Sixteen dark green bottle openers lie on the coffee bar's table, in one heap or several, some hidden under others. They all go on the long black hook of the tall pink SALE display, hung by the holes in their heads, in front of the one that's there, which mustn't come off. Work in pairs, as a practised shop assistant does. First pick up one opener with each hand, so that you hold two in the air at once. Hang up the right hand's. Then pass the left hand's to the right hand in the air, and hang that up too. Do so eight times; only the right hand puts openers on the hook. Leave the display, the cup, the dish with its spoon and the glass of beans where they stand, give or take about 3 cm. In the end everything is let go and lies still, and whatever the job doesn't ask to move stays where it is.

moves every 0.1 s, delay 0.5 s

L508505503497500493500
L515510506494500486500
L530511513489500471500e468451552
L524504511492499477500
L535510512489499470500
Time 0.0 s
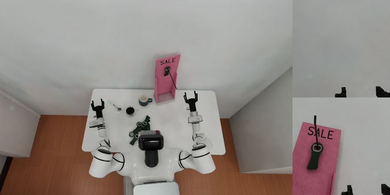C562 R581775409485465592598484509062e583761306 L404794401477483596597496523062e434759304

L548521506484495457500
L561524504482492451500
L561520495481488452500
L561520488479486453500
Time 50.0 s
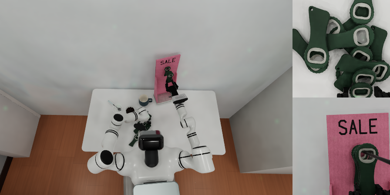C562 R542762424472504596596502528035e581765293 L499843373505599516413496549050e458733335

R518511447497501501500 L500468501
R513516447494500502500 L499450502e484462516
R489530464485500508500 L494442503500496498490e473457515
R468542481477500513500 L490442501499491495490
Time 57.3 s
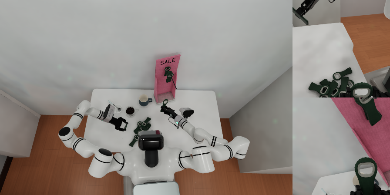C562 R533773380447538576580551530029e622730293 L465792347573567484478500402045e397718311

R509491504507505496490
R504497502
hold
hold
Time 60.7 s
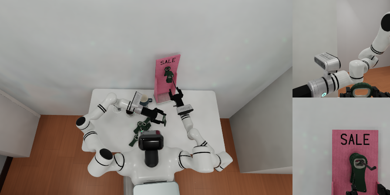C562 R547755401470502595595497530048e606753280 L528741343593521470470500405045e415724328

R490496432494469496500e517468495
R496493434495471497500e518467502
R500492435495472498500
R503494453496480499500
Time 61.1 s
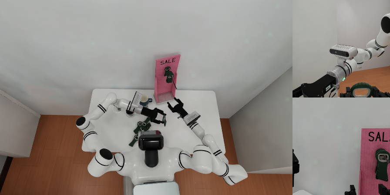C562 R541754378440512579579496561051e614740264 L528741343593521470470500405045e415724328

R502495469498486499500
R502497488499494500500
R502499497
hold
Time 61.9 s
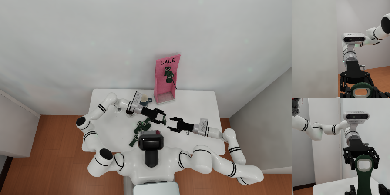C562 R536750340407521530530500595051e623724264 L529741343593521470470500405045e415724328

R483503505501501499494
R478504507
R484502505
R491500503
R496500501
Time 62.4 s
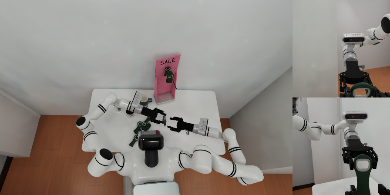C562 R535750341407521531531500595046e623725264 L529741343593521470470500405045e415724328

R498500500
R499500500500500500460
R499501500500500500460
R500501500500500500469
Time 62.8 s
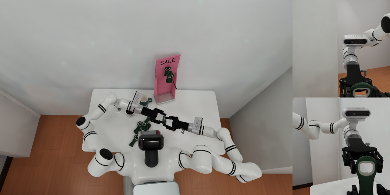C562 R529751343408522532532499595043e623727267 L529741343593521470470500405045e415724328

R500500500500500500470
R500500500500500500470 L500500499500501500515
R500500500500500500470 L500500499500501500515
R501500500 L493498501500500500513
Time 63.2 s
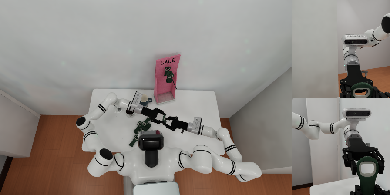C562 R528751343408522531532499595030e623727267 L529741343593521470470500405045e415724328

R503499499 L487496504
R511498499500501500490 L479503510506500502500
R518497498500502500490 L474511515512501504500
R520498515501511503490 L477533522527505510482
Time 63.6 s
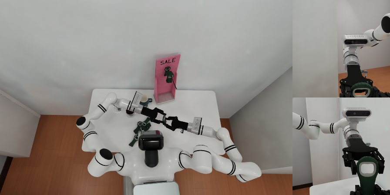C562 R528751343408522531532499595030e623727267 L528741343593521470469500405056e415723328

R520499531503518505490 L482550527540508515482
R521501551504528507490 L485560530546514519488
R522502562505534508490 L484563532547518521500
R522501565505536508490 L485563533544523522500
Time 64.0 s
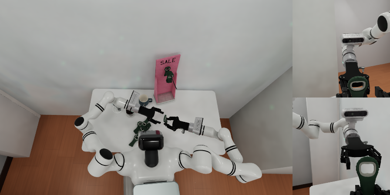C562 R531750343408521532532498595030e622727265 L523741345593523470468505405058e414722328

R523500566505536508490 L486563531542527523500
R521499562505534506490 L488562531538531525500
R519498558505532505490 L488561530535533527500
R513495539504521503490 L489562532530536528500
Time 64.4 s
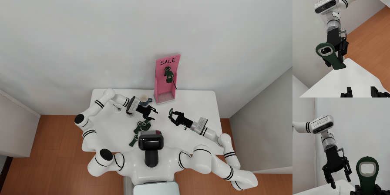C562 R540751357420514559559497581030e616733258 L515762356581556480449548428041e416717331

R507496523502512502490 L489565531526539530500e558512514
R503499510501505501490 L493570526519534527500
R500500503e492505500 L497575518513530524500
L500557508507517515500
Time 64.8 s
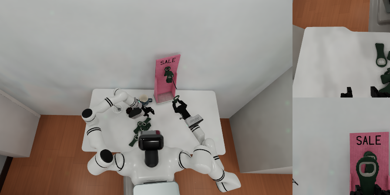C562 R549753383457504590590499543030e604747257 L508789369551586496414551490041e427714337

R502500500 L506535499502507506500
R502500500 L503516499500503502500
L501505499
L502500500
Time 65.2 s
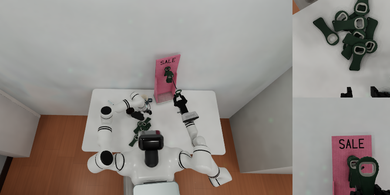C562 R552752391471500596596500529030e598754263 L502817383516598512413509548041e448719341

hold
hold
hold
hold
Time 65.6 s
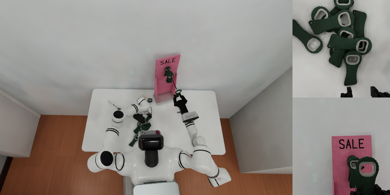C562 R552752391472500596596500528030e598755262 L502829384508599514418498558041e461726338

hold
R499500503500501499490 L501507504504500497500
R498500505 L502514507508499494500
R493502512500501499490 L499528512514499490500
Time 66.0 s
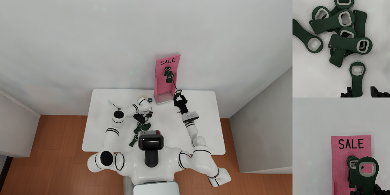C562 R552752391472500596596500528030e598755262 L503829384508599514419498558041e461726338

R491504519500502498490 L500536517518500487500
R488506526 L499534510511500491500
R487507529 L501528503505500496500
R484506540 L504520501
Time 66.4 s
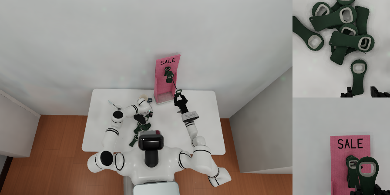C562 R553752392473500596596500527030e598755264 L504831385511598518418499558041e459728337

R482503548 L503516499
R481499546 L502509499
R482498541 L502505498
R487499525 L501502499
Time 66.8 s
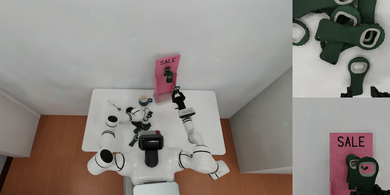C562 R550754400475501597597498525030e598758274 L504843391524590536418499557041e450737333

R492498510 L500502499
R497500503500500501515 L499502498499500500460
R499500501499500501515 L499502498499500500460
R501501491499500500514 L497501500500500500471
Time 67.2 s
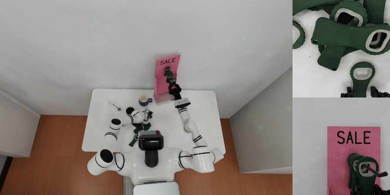C562 R545756418475501597597497525030e595760291 L505848391525590537418499557041e454741330

R504500482e502503481 L498501500500500500471
R513504463e504504457 L498492499500500500471
R518505448 L497483499
R511515447494499497500 L497460502e474468519
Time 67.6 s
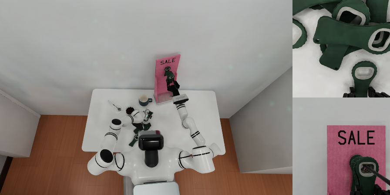C562 R544756422475501597597499525041e594760295 L506848391525590536418500557030e455741330

R504524452489498494500 L495443503e470456522
R488537464481495489500 L491436502499496496490
R475549473474493486500 L485440497495489491490
R466550475471490484500 L477453486488479484490
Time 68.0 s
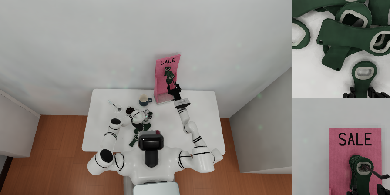C562 R546755412474501597597498526044e596760287 L506846390525590536418501557030e452739332

R464550473471489483500 L470464478483472478490
R464549469471489484500 L464474473477468477490
R464548466471489484500e463485568 L465477472475467477490
R465546463470489485500e454487558 L466478471472467479490
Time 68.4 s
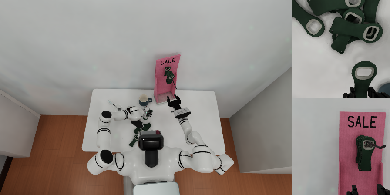C562 R543767394471523593595495531044e606752283 L505826387528590534415507552030e440726337

R463544459470489486500 L466480469470468481490
R465543455470489486500 L467479469468469482490e470502467
R466543453469489487500 L467480468466470484490e475503469
R469547456472491489500 L467481467464471486490
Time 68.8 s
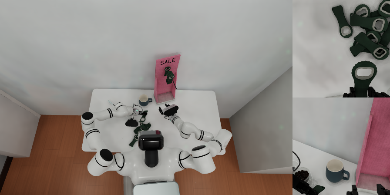C562 R527792381470571564587493549044e604742316 L494811376546586521411546502030e416720330

R473552460476492491500 L468479467463472488490
R482544472484495494500 L469479470463475490490
R489532484492498497500 L470479473465477492490
R496517494 L479484482475484495490
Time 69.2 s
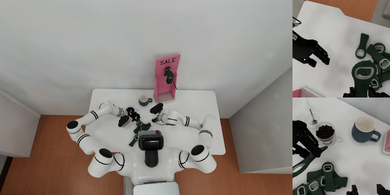C562 R514810364478595522578503563044e585738333 L481802363560580504436551442030e403719319

R499506496 L486490489485491497490
L495494496494497498490
L499496501
L502497503
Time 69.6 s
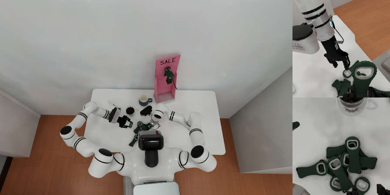C562 R507826354485599498574512566044e570740336 L470796351569571489466518408030e398718313

L502497503
L502497503
L502497503
L501498503
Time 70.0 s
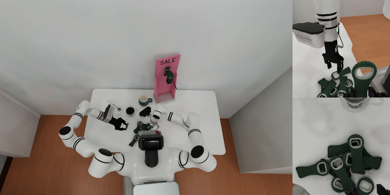C562 R506829353486599497573513567044e567741336 L464793346573567483478499403030e398718312

L500499502
hold
hold
hold
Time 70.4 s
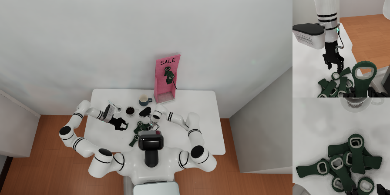C562 R506829353486599497573513567044e567741335 L464793346573566483477499403030e398717312

R492505507500500501495
R483511513500501503495
R471518519500501505500
R465523522500501505500
R474523513500501503500
R484520502
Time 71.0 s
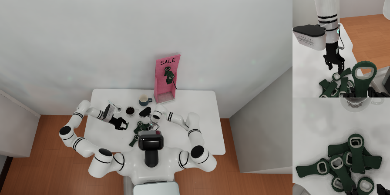C562 R506830353486599497573513567043e566741335 L465792347573566483477500403030e398717312

R493515497
R495510498
R497505498e495496502
R499504498e498495503
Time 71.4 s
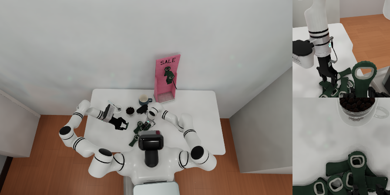C562 R497837362482598498573515566040e556741334 L465792347573566483477500403030e398717312

R502503499499501500461
R500500500500500500500
R500500500500500500512
R498499499500500501532
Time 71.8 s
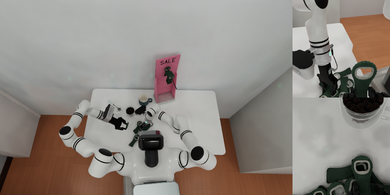C562 R494842362480598498573516566039e549741333 L465792347573566483477500403030e398717312

R498499499500500501531
R500500500500500500472
R501500501500501500462
R500500501500501500474
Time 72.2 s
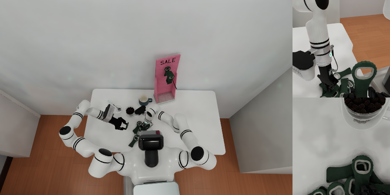C562 R493843362480598498573516566007e549740333 L465792347573566483477500403030e398717312

R500500500500500500494
hold
hold
hold
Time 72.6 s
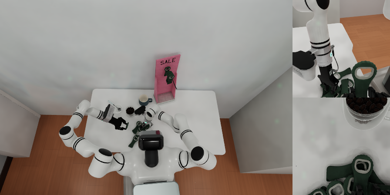C562 R493842362480598498573517566006e549740333 L465792347573566483477500403030e398717312

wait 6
R500495500
R500490500
R502481499500501500540
R506474497499502499540
R515470486499505498532
R523470477499509496512
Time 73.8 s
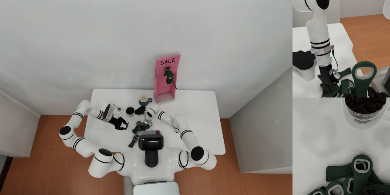C562 R493842362480598498573517566000e550740334 L465792347573566483477500403030e398717312

R522478478499507496500e526489510
R517486487500505497500e517489508
R508492494
R503497499
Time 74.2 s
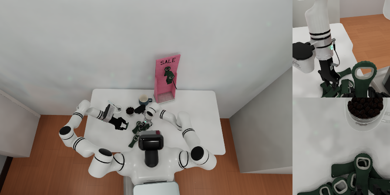C562 R493833359480598497575517563033e555737337 L465792347573566483477500403030e398717312

R502500500
hold
hold
R497508503500502500506
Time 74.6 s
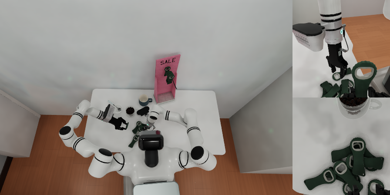C562 R499825351484599497582515555039e564734340 L465792347573566483477500403030e398717312

R493516506500503500506
R487527508501503500500
R482533509501504500500
R485530504
R490524499
R494516497
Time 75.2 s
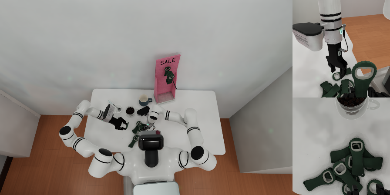C562 R499827352484599498583515554043e563735339 L465792347573566483477500403030e398717312

R496511497
R497505498e495496502
R498502499e497494504
R498499502501501501460
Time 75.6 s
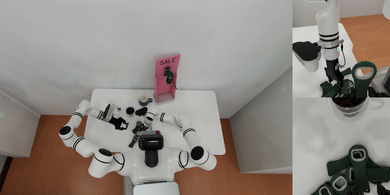C562 R495839356484599500585514550045e555739336 L465792347573566483477500403030e398717312

R499500502501501500460
R500500500500500500465
R499500500500499500465
R499500499500500500465
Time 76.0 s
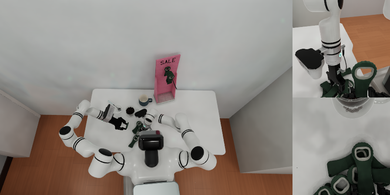C562 R494843355484599499585514551045e552740335 L465792347573566483477500403030e398717312

hold
hold
hold
hold
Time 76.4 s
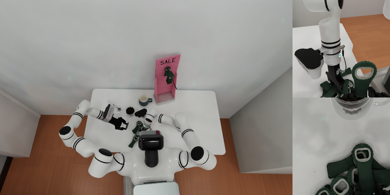C562 R494843355484599500585514551035e552739335 L465792347573566483477500403030e398717312

R500494500
R500488500
R502476503
R503466503
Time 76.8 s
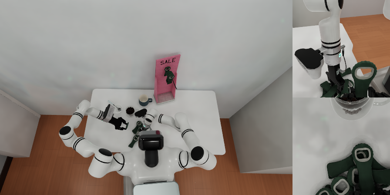C562 R494843355484599500586514550035e552739335 L465792347573566483477500403030e398717312

R508462505504501507490
R515463506507502513490
R532464510513504519490e592492499
R540462514518506525490e609498476
R547460515521506526490
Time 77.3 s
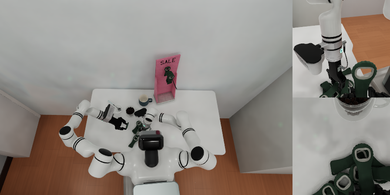C562 R494836354484599499585514550035e556736337 L465792347573566483477500403030e398717312

R549460518522508524490
R548459519522509520490
R548459521523510517490
R547459522524510514490
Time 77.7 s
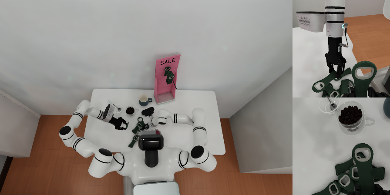C562 R499820355463592514582526551035e581733336 L465792347573566483477500403030e398717312

R547461522524511512490
R544461524524513509490
R543462526524514507490
R539459529525516505490
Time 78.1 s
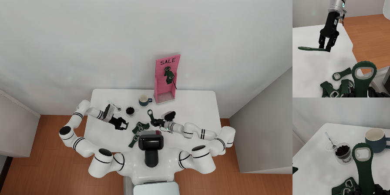C562 R517799364438561550577533554035e614737303 L465792347573566483477500403030e398717312

R539460531526518504490
R534459532526518502490
R532461532525519501490
R521470524519514501490
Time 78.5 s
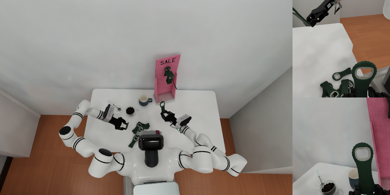C562 R533783373442533574581524553035e615742274 L465792347573566483477500403030e398717312

R513481515512510501490
R506491507506505500490
R501497502
Re504499501
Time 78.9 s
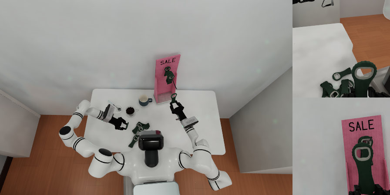C562 R550763387464496593593503536035e593755258 L465792347573566483477500403030e398717312

Re505499501
R501502500
hold
hold
